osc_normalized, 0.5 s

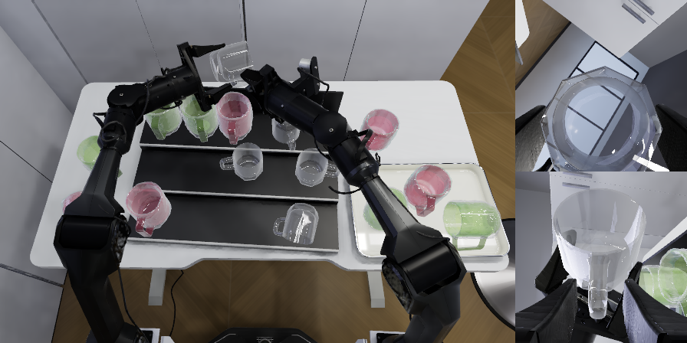R 488 29 328, 70 69 -19, -5 -22 -97, 33. L 544 90 314, 57 -81 -10, 53 27 81, 76. Camera -7 -7 881, 46 3 -89, 2 -100 -2

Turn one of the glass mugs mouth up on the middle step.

[0.000, 0.011, -0.002, -0.010, -0.005, 0.005, 1.00, 0.004, 0.011, -0.003, 0.007, 0.000, -0.008, 0.30]
